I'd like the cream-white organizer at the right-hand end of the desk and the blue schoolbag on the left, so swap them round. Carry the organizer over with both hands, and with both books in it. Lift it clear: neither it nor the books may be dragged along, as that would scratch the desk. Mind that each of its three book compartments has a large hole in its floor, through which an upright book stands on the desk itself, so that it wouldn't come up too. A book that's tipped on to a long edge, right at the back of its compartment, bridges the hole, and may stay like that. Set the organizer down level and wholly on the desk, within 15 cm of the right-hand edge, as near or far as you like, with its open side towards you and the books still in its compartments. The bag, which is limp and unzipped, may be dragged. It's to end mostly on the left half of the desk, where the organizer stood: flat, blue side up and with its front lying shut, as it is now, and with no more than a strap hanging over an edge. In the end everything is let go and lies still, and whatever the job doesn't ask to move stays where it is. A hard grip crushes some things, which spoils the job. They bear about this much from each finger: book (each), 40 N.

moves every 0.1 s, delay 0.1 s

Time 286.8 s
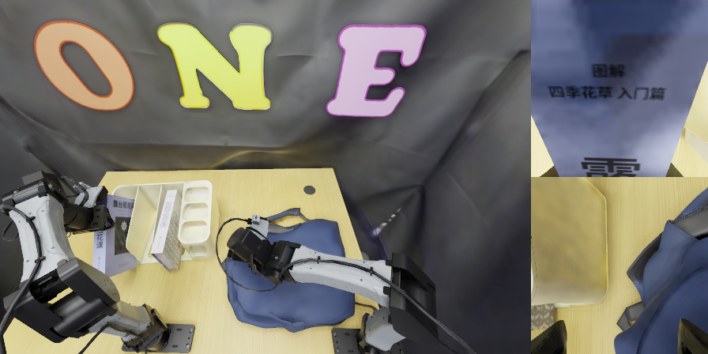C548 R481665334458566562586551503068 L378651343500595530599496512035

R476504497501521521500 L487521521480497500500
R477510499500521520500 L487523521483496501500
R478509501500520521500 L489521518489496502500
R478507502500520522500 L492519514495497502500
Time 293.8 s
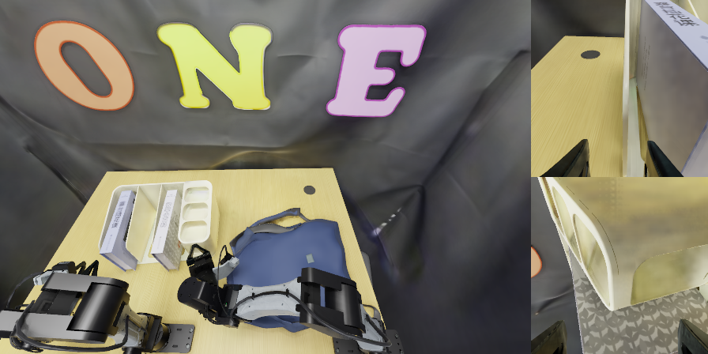C548 R447670327456527585505596472068 L363671322491522597600501509035

L503494501505502498500
L502496501504501498500
L501497501503501498500
hold
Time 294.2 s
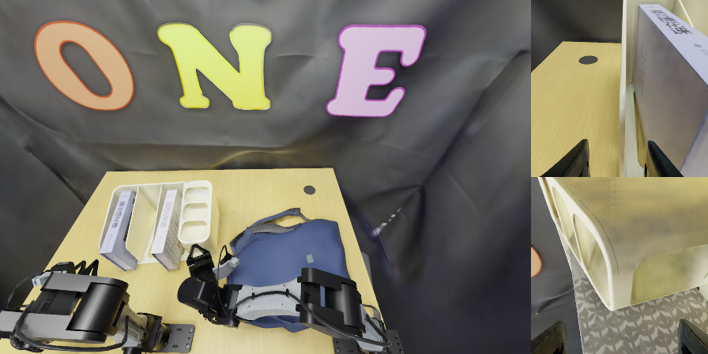C548 R447670327456527585505596472068 L364670323492519598600500508035

hold
hold
hold
hold
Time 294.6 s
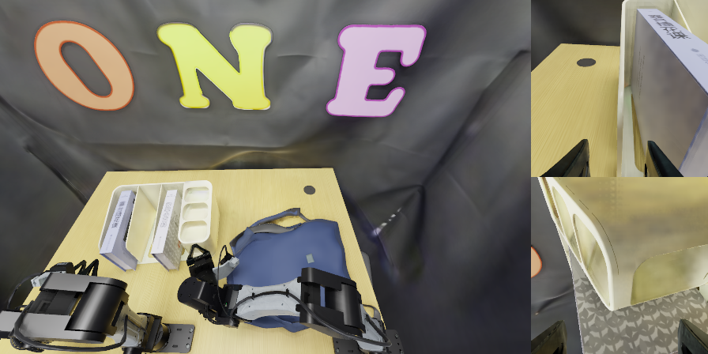C548 R447670327456527585505596472068 L364669323493517598600498507035

R496502509 L500502505
R491504518 L500504509
R488506522 L502506514
R488506525 L504507517499500494500
R488505523 L502507517498499493495
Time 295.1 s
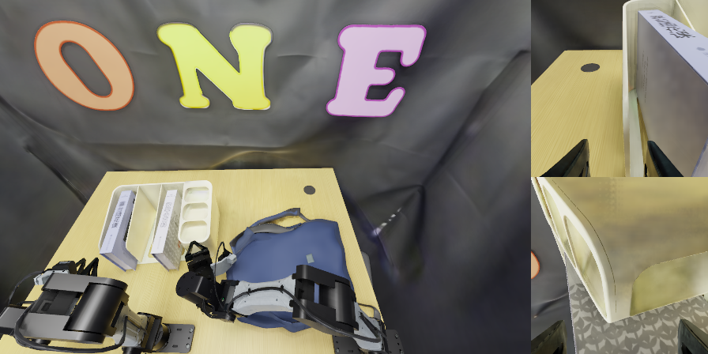C548 R445672332456528586504596471068 L363670325492515599600505507035

R487503521 L501508516497498492495
R487503521 L499508515497497493500
R487503521 L498509515497497494500
R491502515 L498509511497497494500
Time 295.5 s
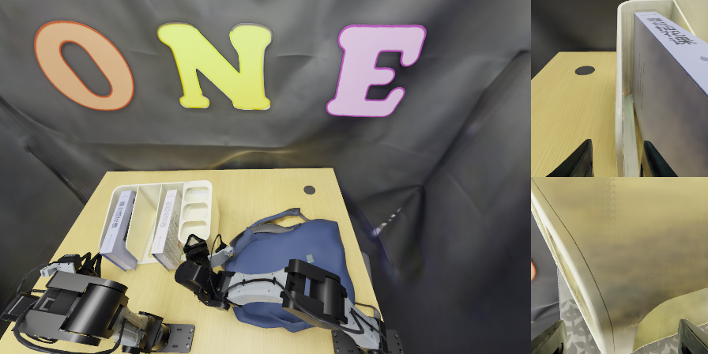C548 R441674339456528585504596471068 L364670330494515599600503506031

R493501511 L497509512498497495500
R494500510 L497507513498497497500
R495499508 L498507511498498496500
R498500507 L498507510497497497500
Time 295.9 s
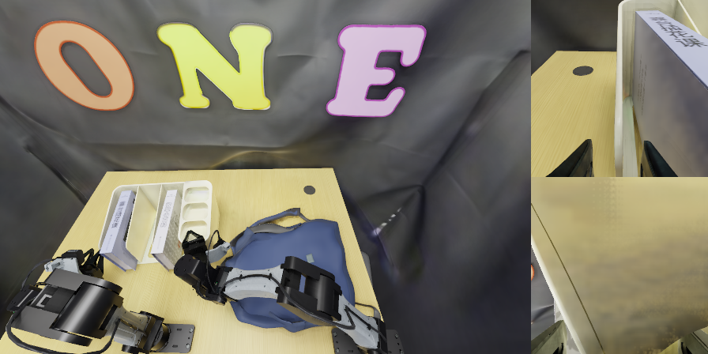C548 R439675342456528585504596471068 L364671333494516599600501506031

R500500504 L497506511498497499500
R500500503 L497505512498497500500
R500499503 L497507509498497498500
R500499503 L497506509497497498500
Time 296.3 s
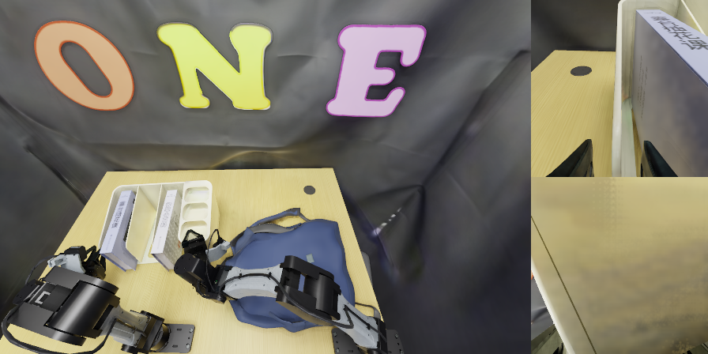C548 R439675343456528585504596471068 L364672336494516599600500506031

R500499503 L497506510498498499500
R500499502 L497504510498498500500
L496504507498497500500
L496502505498497501500
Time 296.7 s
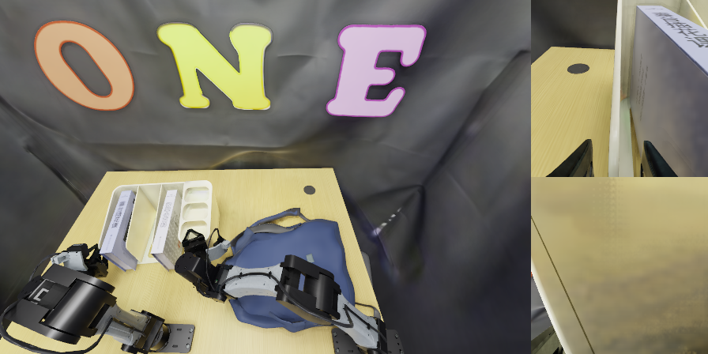C548 R439675344456528585505596471068 L364673338494517598600498506031

L496501504498497501500
L497501504
L497501504
L497501504
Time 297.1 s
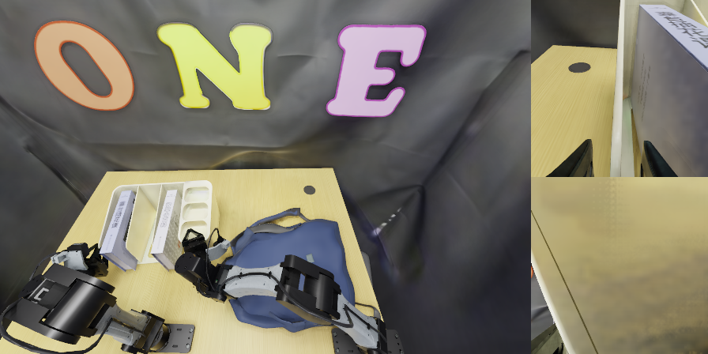C548 R439675344456528585505596472068 L363673338493517598600498507031

L497500502
L498500501
hold
hold
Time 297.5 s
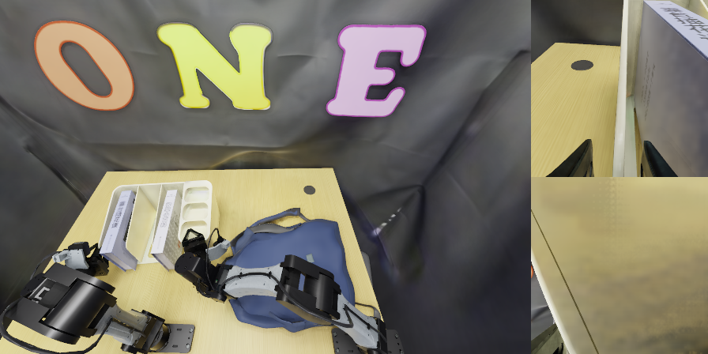C548 R439675344455528585505596472068 L363674339492519598600498509031

hold
hold
R500500500500500500460 L500499500501501501469
R500500501500500500460 L500499501501501501469
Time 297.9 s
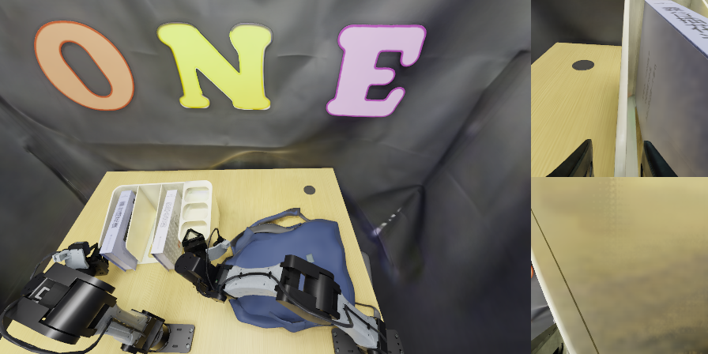C548 R439675344455528585505596472058 L363674339491519598600499509020

R500500501500500500460 L501500500500501500491
R500499501500500500472 L499500500500500499495
R501500501501500498480 L498500500500499500495
R501499500502499497480 L498500500500499499495
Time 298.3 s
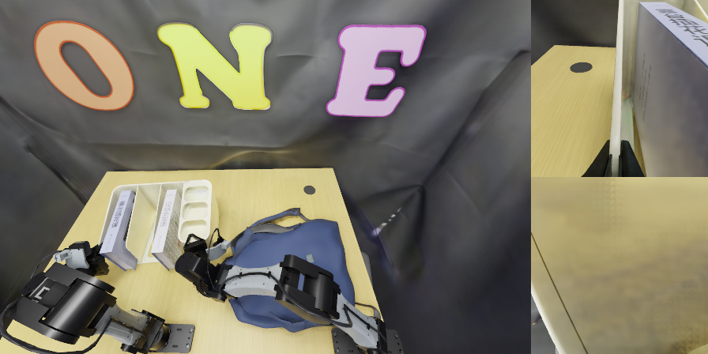C548 R438675344455528585502595470021 L363674339492518598600499508005

R501499500502500497480
R501499500502499497490
R501493499503500497490 L499495498501499499495
R502487497504500497490 L499490497502499500495
R501476497504500497490 L499479497
R502464498504500497490 L500468498
R502450499504500498490 L500456498
R503439498505500499490 L500446499504502501495
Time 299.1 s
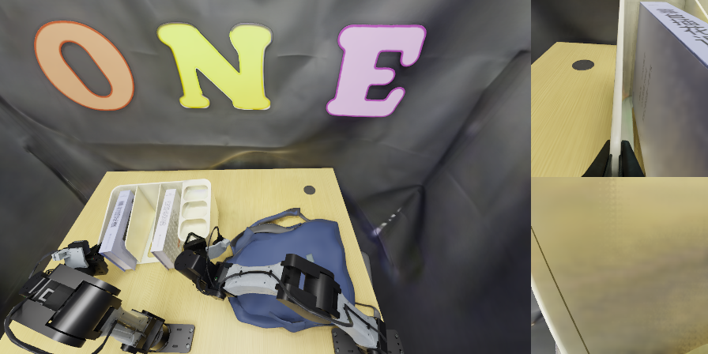C548 R438673345455529584503595469021 L363672339490521597599498510006

R504432497506501499490 L500437501506503503495
R504426496508502500490 L500431502507504504495
R505437496508502501490 L501441502508504504495
R505450496508502501490 L502451502508504505495
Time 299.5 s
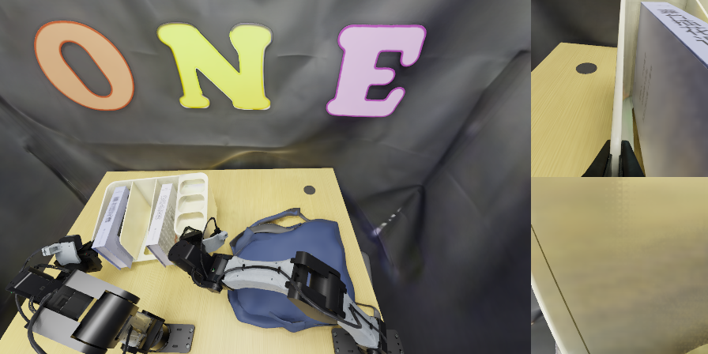C548 R437664345454532583505594467021 L363664338489523597599496512006

R506460495507502501490 L503463502507504504495
R506462495507502501490 L503465501507504504495
R506462495507502501490 L503465501507504504495
R507462495507502501490 L503465501507504504495
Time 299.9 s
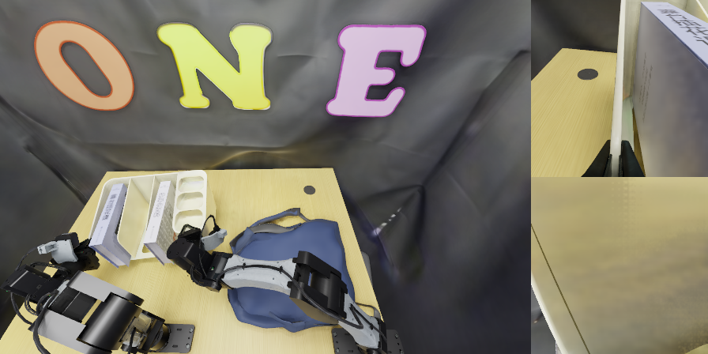C548 R437662345454531583505594468021 L362662339489522597599496512006

R506465495507502501490 L503468502506505504495
R505473496505502500490 L502476501505504503495
R503485497503501500490 L500487500502502503495
R501494499 L499498499
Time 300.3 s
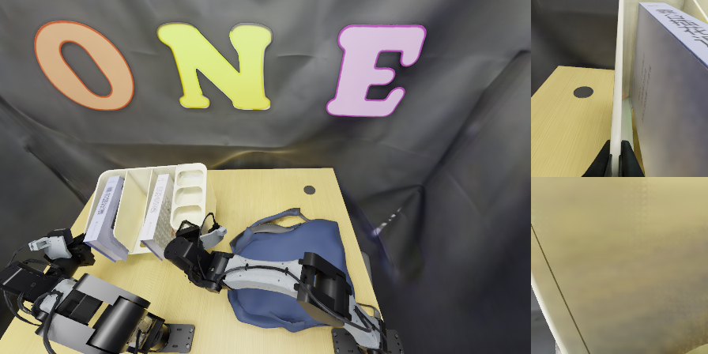C548 R438653344456526586504596473021 L363653339492516598600497508005

L498502500
L498503500
L498503500
L498503500
L498503500
L498503500
L498503500
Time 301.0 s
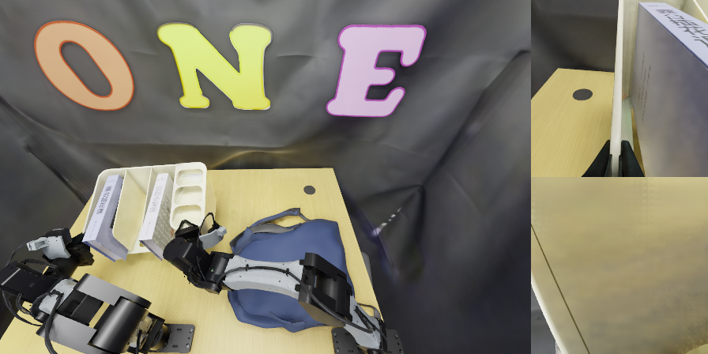C548 R438653344456526586504596473021 L363652339493516598600497508005

L498502500
L498503500
R507500511 L505502510
R514500520 L512502520
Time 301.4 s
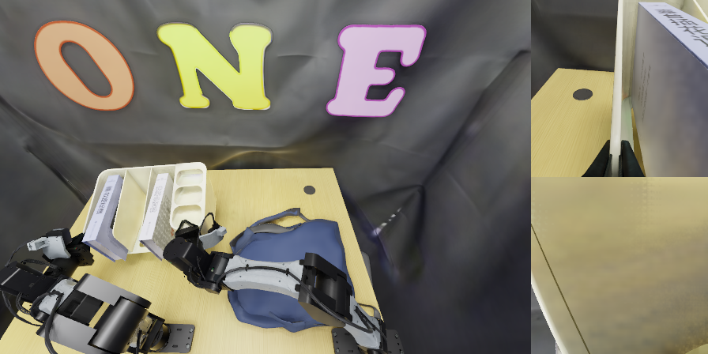C548 R438653344456526586504596473021 L364653339493516598600497508005

R522501527 L520503530499499501495
R527500531 L525506532
R523500526500498497490 L522507525499497498495
R523500526500497497490 L522507524499496498495
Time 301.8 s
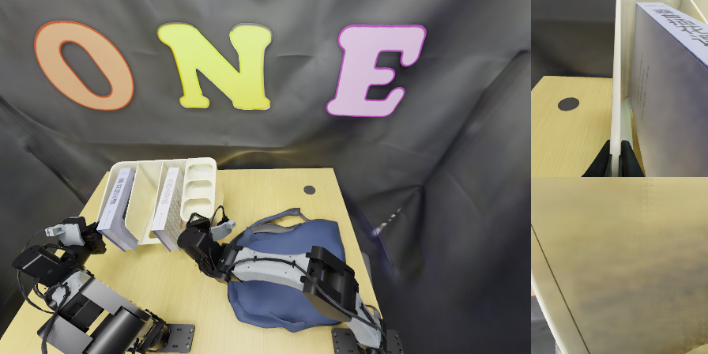C548 R446653352458526587502596473021 L371652349496516599600499504006

R525500526501497498490 L525506525500496499495
R526501526501497498490 L524507524500496499495
R527500526501497498490 L525507523499495499495
R528500526501497498490 L527506523499496499495
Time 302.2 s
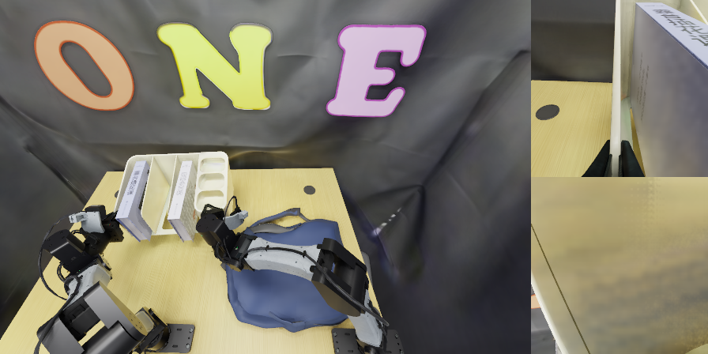C548 R455653361459526587502596472021 L380652358497517599600499503006

R529500526501496498490 L527506522500495499495
R531499525501496498490 L529507521500495499495
R532499525501496498490 L530507520500495499495
R532500524501496498490 L530507521500495500495
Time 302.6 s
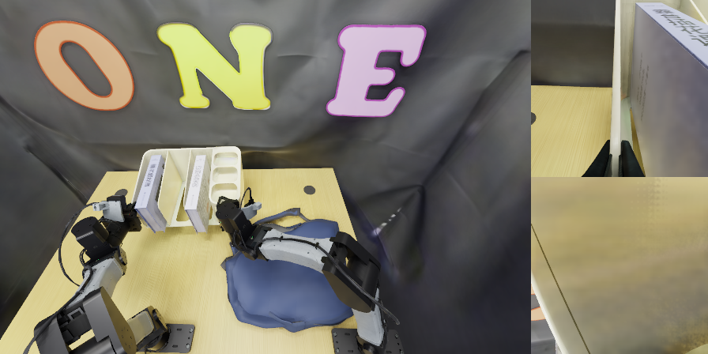C548 R466654369459527587502596471021 L391652367498518598600499502006

R533501524502497498490 L530507520500495500495
R534502523501497499490 L531508520500495501495
R534503522501497499490 L531507519499495501495
R534501522501497499490 L532505519500496501495
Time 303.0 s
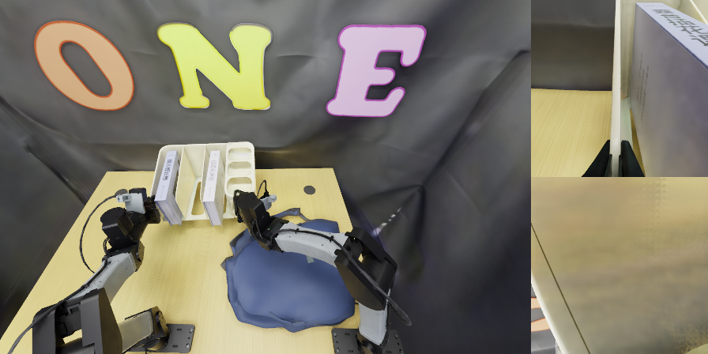C548 R478654377459528587502595470021 L403654375498519598600498502006

R535498521502497500490 L532501520501496502495
R536494521504498500490 L533497521502496503495
R537491521505498500490 L534493521503497503495
R537489520505498500490 L534491520504496503495
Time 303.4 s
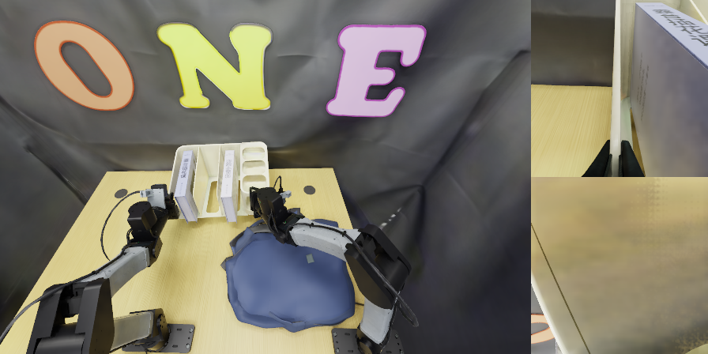C548 R491658383460531586503594467021 L416657381498522598600498502006

R537490519505498500490 L534492519503496503495
R538491518504498501490 L534493518503496504495
R538492517504498501490 L534493516503496504495
R538492516504497501490 L534494515503496504495
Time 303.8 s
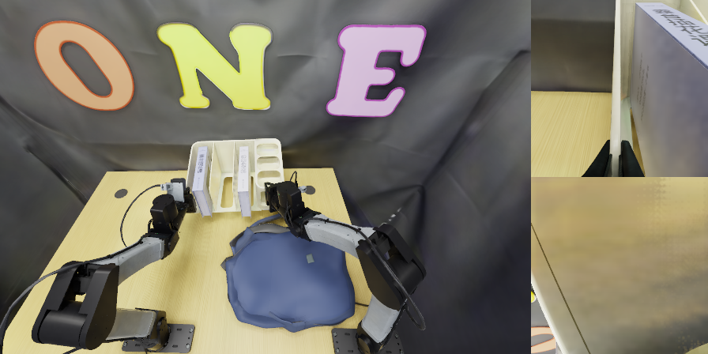C548 R505657388460531586503594467021 L430657387499522598600498501006

R538492516505497501490 L535493515504496504495
R538491516505497501490 L535492514504496504495
R538491515504497501490 L535492513504496504495
R539491513504497501490 L536492512504496504495
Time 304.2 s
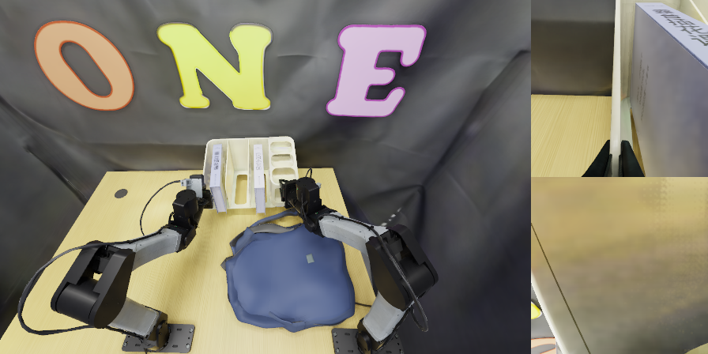C548 R519658393461531587503594467021 L444658392500522598600498501006

R540492513504497502490 L536492512503496505495
R539493512504497502490 L536493511503496505495
R538494511504497502490 L536493510503496505495
R539494510504497502490 L536494508503496504495
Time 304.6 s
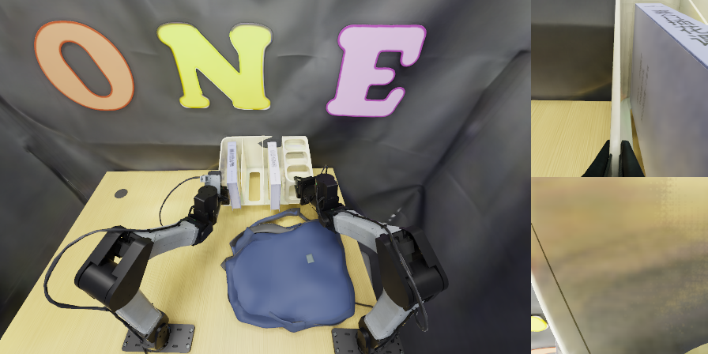C548 R533658396462531587502594467021 L458658396501521598600498500006

R538494510504497502490 L535494507503496504495
R538493509504496502490 L536494507503495504495
R539492509504496502490 L536494506503495504495
R537493508504496502490 L535494505503495504495
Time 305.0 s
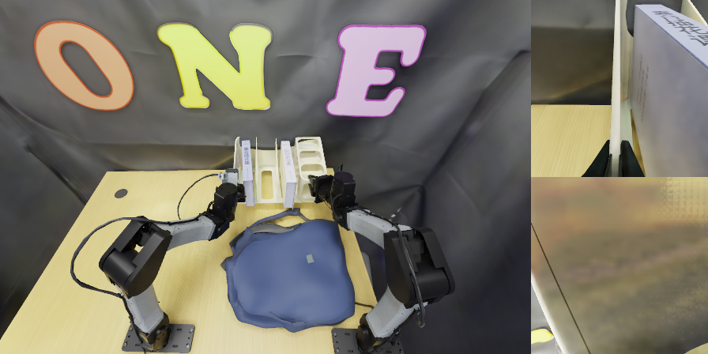C548 R548659399463531587501594467021 L473659400502520598600499499006

R536495508504496502490 L533498504502495504495
R536498508504496502490 L534500505502495504495
R534500509503496502490 L532503504502495503495
R525512508503495502490 L522515502501494503495
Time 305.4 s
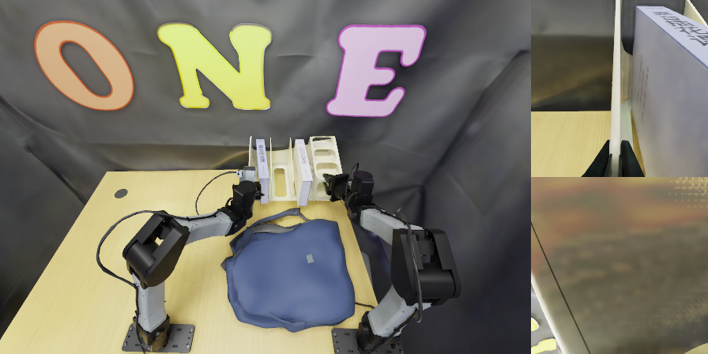C548 R563659400464530588501595468021 L487658403503519598600499497006

R515523508502494502490 L512525500500493504495
R505523508502494503490 L502523498500493504495
R500524505502495502490 L497524497500494504495
R497520504503495502490 L493521496501494504495
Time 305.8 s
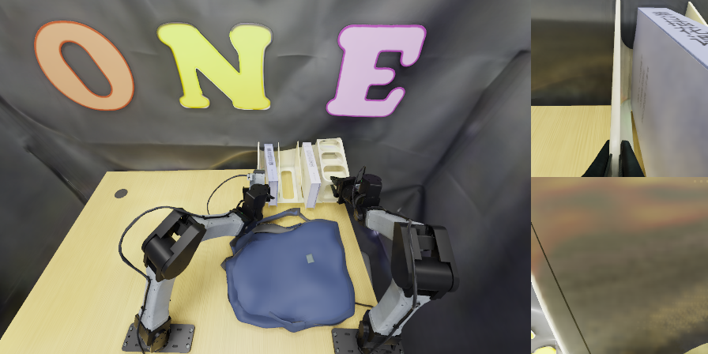C548 R569665401464530588501595468021 L494664404503519598600499497006

R496519503503495502490 L492520495501494504495
R494518502502495502490 L491519493500494504495
R494519502501495502490 L490520493499494504495
R494517502501494502490 L489519492499494504495
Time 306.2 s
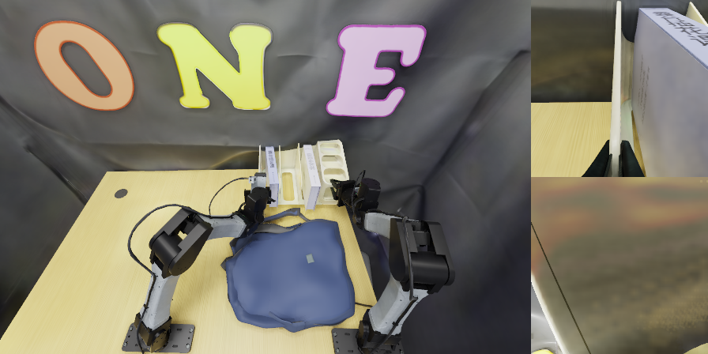C548 R570669402465529589500595469021 L495668405503518598600499497005

R494517503501494502490 L489519492499494504495
R493515502501494502490 L489517492499494504495
R493515502500495502490 L489517492498494504495
R493515502500495502490 L490518492498494504495
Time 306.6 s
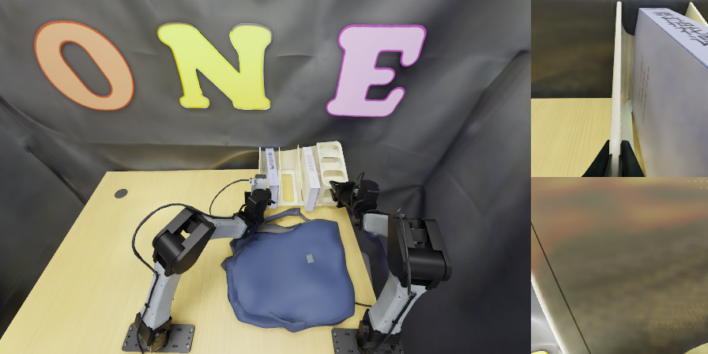C548 R570672402465529589500595469021 L495671405503518598600499497005

R493516502500495502490 L490519492498494504495
R494515502501495502490 L490517492498494504495
R495513501501495502490 L490516492498495503495
R495513501500495502490 L490516492498495503495
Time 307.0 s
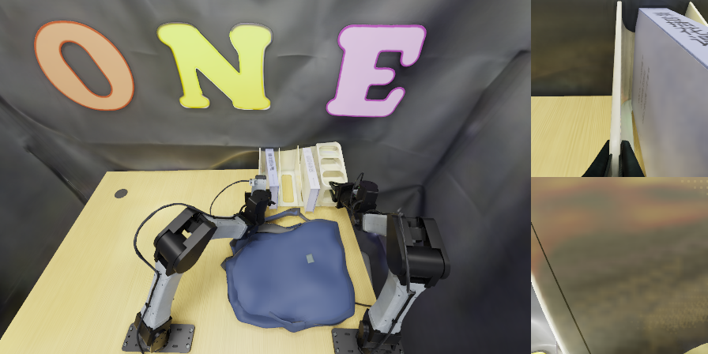C548 R570673402464529589500595468021 L495672405502518598600500498005

R494512501500495501490 L491515492498495503495
R494512501500495501490 L491516491498495503495
R494512501500495501490 L491516491498495503495
R495511500500496501490 L490515492498495503495
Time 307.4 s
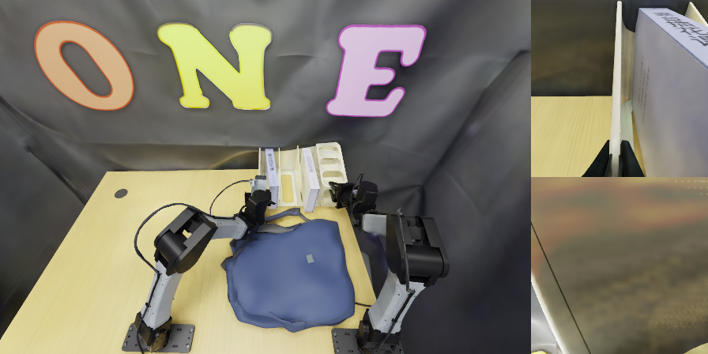C548 R570674403464529589500595469021 L495672405502517598600500498005

R495509500499496501490 L492513494498496503495
R496509499499497501490 L494512496497498503495
R498508499 L495511497497499503495
R498507499 L495510499497499503495
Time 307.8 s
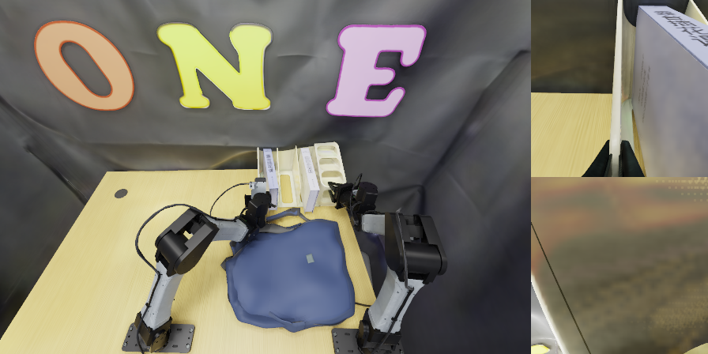C548 R569674403461527588501596471021 L494673403499517599600500501005

R498507499497499501490 L496509500497500503495
R498507499497500501490 L496509500497500503495
R499506499 L496508500498500503495
R500506499 L497507500498500503495
R500506499 L497508500498500503495
R500506499 L497507500
R500506499 L497506500
R500506499 L497506500
R500505499 L497506500
R500505499 L497506500
R500505499 L497505500
R500505499 L497505500
R500505499 L498505500
R501505499 L498505500
R501505499 L498505500
R500505499 L498505500
R500505499 L498505500
R500505499 L498505500
R500505499 L498505500
R500505499498500501540 L497505500
R501505499498500501540 L498505500
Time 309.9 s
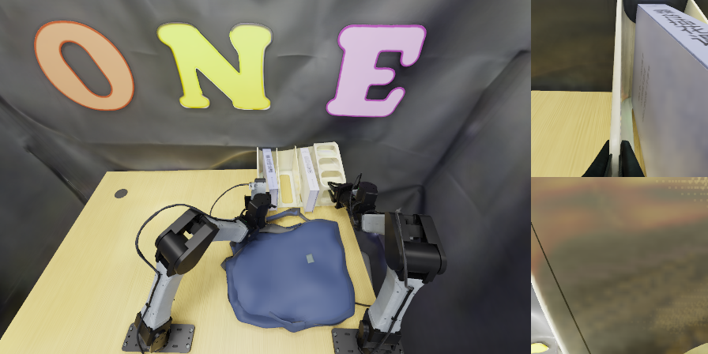C548 R569674403461527588502596471026 L494673403499517599600499502006

R501502500498501503535 L498505500
R502488501501503505508 L499505498
R503486502501504505500 L499505498
R503486502501504505500 L499505498
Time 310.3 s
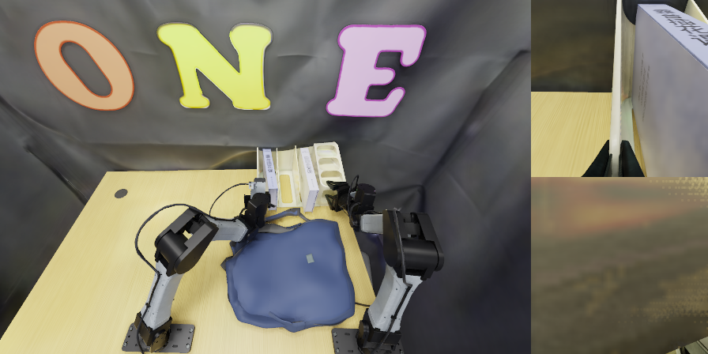C548 R568679402459531586505595469066 L494673403499517599600500501006

R503487501501504504500 L499505498
R503488501502503503500 L499504499
R502490501 L499504499
R501495500 L499504499
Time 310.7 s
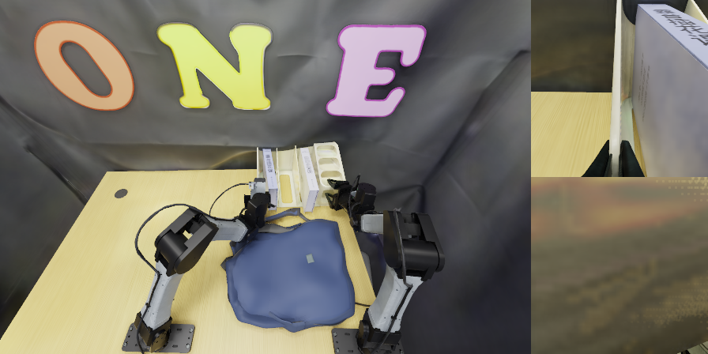C548 R569676403459528587501595469066 L494673403499517599600500501006

L499504499499499501520
L499503499499499501520
L500500500501499497514
R500501499 L507481504506500488500
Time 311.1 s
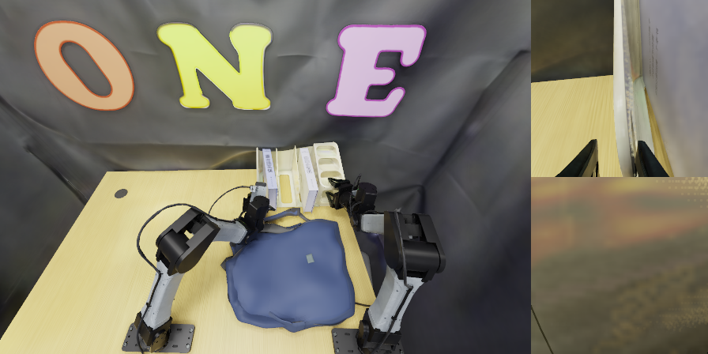C548 R569675403460527587500595470066 L491680402496523597599514501024

L508478505506500486500
L508478505506500486500
R504498492 L508478497506500486500
R508496484 L509477489506500487500
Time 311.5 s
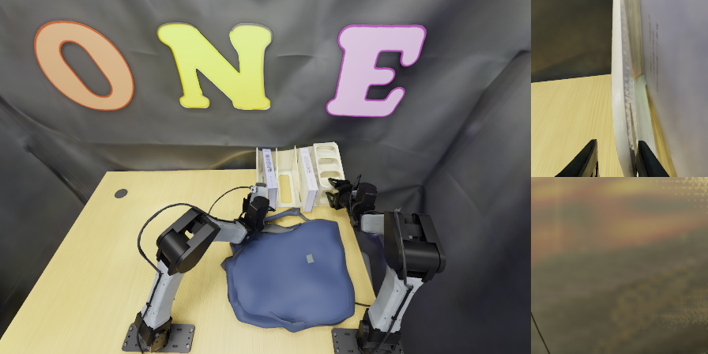C548 R569676403460528587500595470066 L491680402496522597599513502025

R509494480 L509480481504501490500
R512492480 L509479475503501491500
R513493476 L508472472503500491500
R513494473 L507470470503499490500
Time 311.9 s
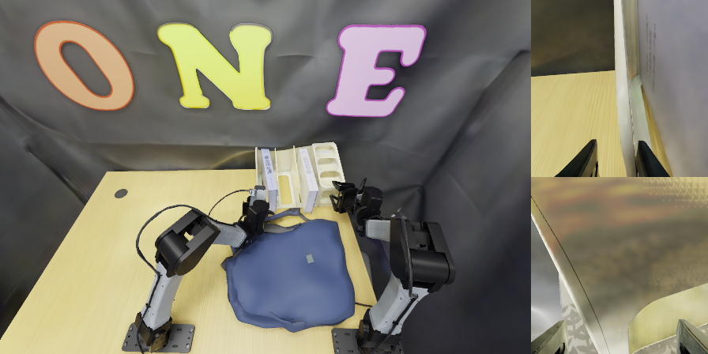C548 R572673396462527588499595470066 L492681397497523597599510501025

R514493468499497499500 L505467464501495487500
R515493464499497499500 L502466459498492485500
R510494473500496499500 L500466466499491484500
R503498485501496499500 L502468471499490478500
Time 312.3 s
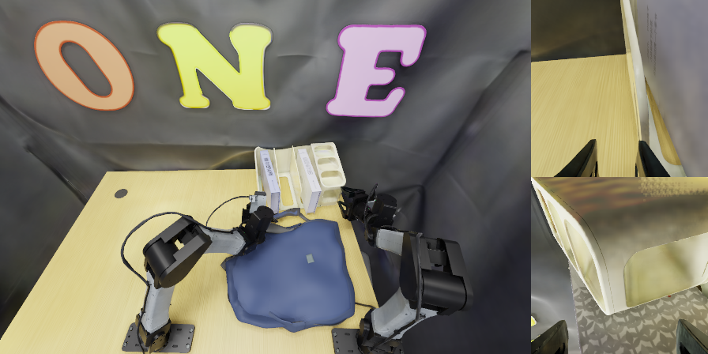C548 R578669386463528589499595470066 L490678387492529595599511505025

R498504494500496499500 L503475470496490475500
R497507496498496500500 L503477471494488470507
R498504498499497500500 L506472476496486465507
R499504499 L509469481498485462508
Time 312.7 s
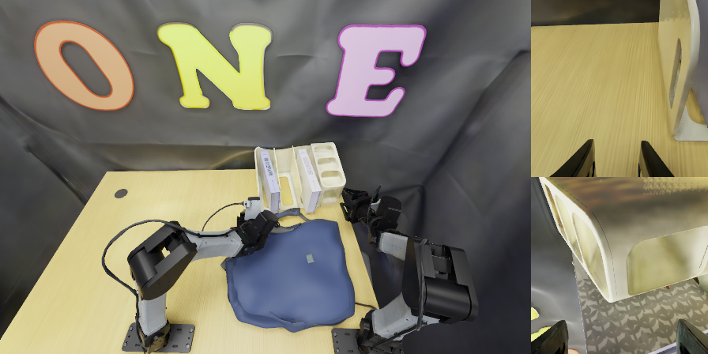C548 R578669383462527588499596471066 L484680376480543588598510517030

R499504499 L510472482498484462505
R500504500 L512477481496485463507
R500504500 L513481480494485462505
R500504500 L514482480493485462506
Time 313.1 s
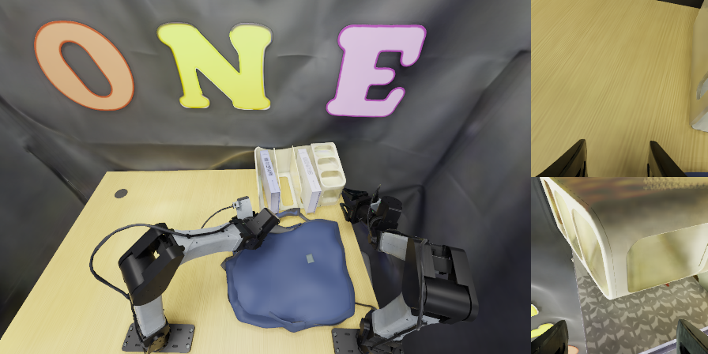C548 R578668383460527588500596471066 L478679370472556578593497535039

R500503501 L513484480493485463505
R500503501 L512485479492485464507
R501503501 L509487479490484466505
R501503501 L507487479490483466506
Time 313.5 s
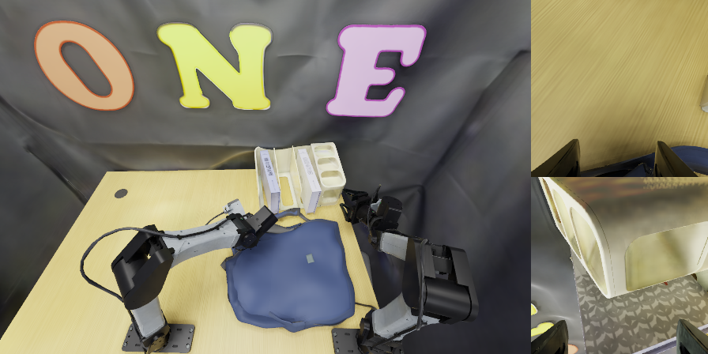C548 R578669383460527587500596470066 L475680363473570566585486550047

R500502501 L508487480489483467505
L508488478489483468507
L508489478488483468505
L508489476487483469506
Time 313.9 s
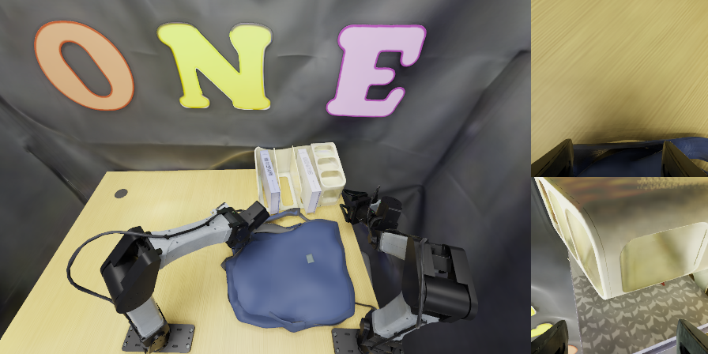C548 R578670383460528587500595470066 L471681357478583551572479566056

L506491474486483470500
L506493473485483471506
L504495471485483472505
L503497469484484473507
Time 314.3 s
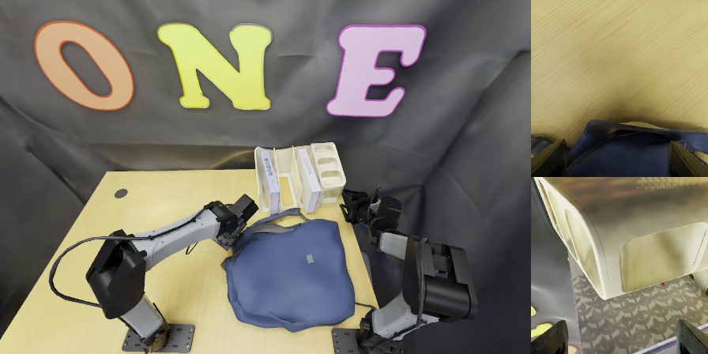C548 R578670383460528587500595470066 L468681351488593535555477580063

L503497468483484474505
L504496468483484474506
L505496468483484474505
L509494475487489479500
